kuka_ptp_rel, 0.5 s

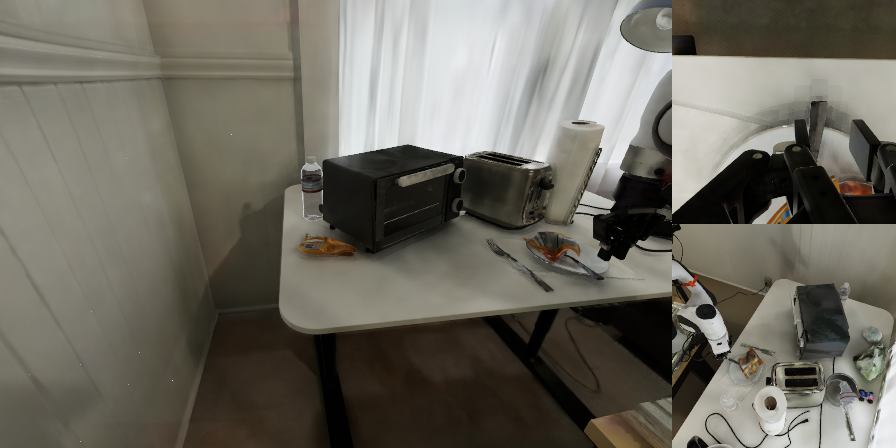R joints -21 -7 29 -171 9 165 2, 311 27 86, -2 -1 -100, 3 100 -1, 33. Camera -81 684 413, 87 -17 -46, -19 -98 0

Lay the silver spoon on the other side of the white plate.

PTP_REL {A1 -0.98, A2 8.48, A3 -8.29, A4 1.82, A5 -32.74, A6 5.68, A7 23.95}
GRIP(32.1)
